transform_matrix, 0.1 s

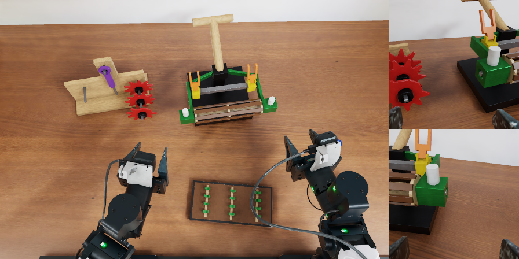R 291 -194 159, 95 26 -20, 26 -97 -1, 59. L 260 153 168, 97 -20 -15, -20 -98 0, 59. Camera 25 41 881, 37 2 -93, 0 -100 -2
right matrix: 0.194 0.260 0.946 0.291 0.042 -0.965 0.257 -0.194 0.980 -0.011 -0.198 0.159; gripper: 0.059
left matrix: 0.147 -0.203 0.968 0.260 -0.034 -0.979 -0.201 0.153 0.989 -0.003 -0.151 0.168; gripper: 0.059

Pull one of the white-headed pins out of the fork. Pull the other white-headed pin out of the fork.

right matrix: 0.191 0.348 0.918 0.317 0.067 -0.937 0.342 -0.174 0.979 -0.004 -0.202 0.175; gripper: 0.044
left matrix: 0.164 -0.126 0.978 0.277 -0.020 -0.992 -0.124 0.133 0.986 0.001 -0.165 0.183; gripper: 0.044
